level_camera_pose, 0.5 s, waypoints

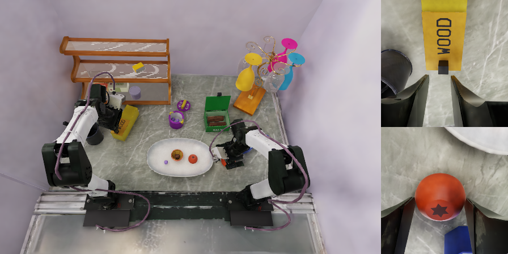R 233 956 351, -35 93 -14, -36 0 93, 70. L -313 865 469, 11 93 35, 95 0 -30, 29. Camera 976, 4 87 48, 100 -5 0
R558739338465593486464500593070 L422716367511593535595500470029

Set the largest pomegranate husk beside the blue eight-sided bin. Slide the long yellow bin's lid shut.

R558739338465593487464499593082 L422716367511593535595500470030
